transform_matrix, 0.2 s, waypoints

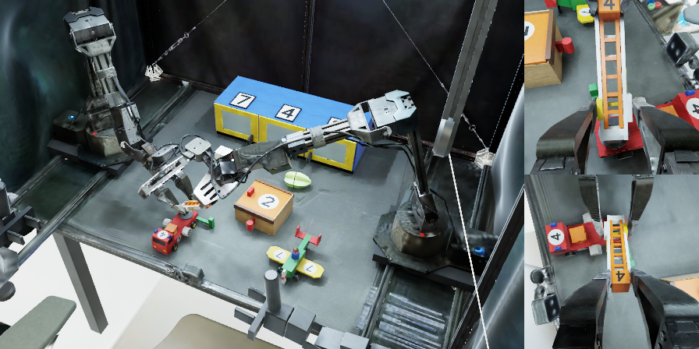R -179 31 148, 13 55 -83, 97 -22 1, 18. L -164 98 77, -21 -84 -50, -97 24 0, 35. Camera -963 -468 1076, 67 30 -68, 41 -91 0
right matrix: 0.181 0.974 0.133 -0.179 0.806 -0.225 0.548 0.031 0.564 0.008 -0.826 0.148; gripper: 0.018
left matrix: -0.118 -0.971 -0.207 -0.164 -0.484 0.238 -0.842 0.098 0.867 0.001 -0.498 0.077; gripper: 0.035

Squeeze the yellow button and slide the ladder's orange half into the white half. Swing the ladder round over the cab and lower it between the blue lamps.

right matrix: 0.182 0.975 0.131 -0.179 0.809 -0.223 0.544 0.035 0.560 0.007 -0.829 0.145; gripper: 0.006
left matrix: -0.123 -0.970 -0.208 -0.165 -0.484 0.242 -0.841 0.099 0.866 -0.003 -0.500 0.076; gripper: 0.000
